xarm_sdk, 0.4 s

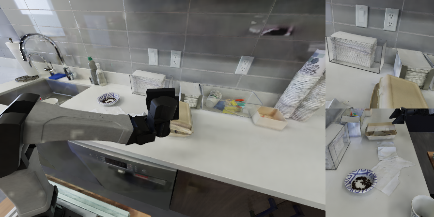R 435 -255 153, 96 25 -9, 26 -96 9, 74. Camera 22 -369 482, 76 22 -61, 30 -95 3
arm.set_servo_cartesian([435.1, -255.5, 153.5, 135.2, -82.5, 59.5])
arm.set_gripper_position(850)

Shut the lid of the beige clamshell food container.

arm.set_servo_cartesian([438.5, -264.0, 186.3, 96.7, -77.3, 96.8])
